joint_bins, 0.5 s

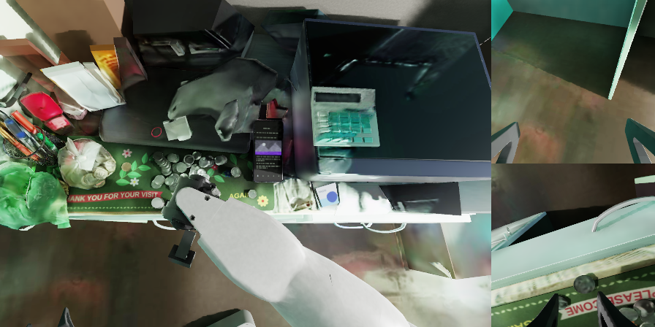R joints -81 -42 83 75 6 16 90, 699 -231 39, -3 0 -100, 65 76 -2, 32. L joints -6 9 1 -98 1 40 0, 594 299 -233, 78 8 -62, -1 -99 -14, 89. Torso joints -342. Base. Camera 656 -258 590, 21 -19 -96, -37 -93 10

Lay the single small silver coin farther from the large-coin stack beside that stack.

119 128 150 129 124 167 112 90 128 128 128 128 128 128 128 253 128 128 128 128
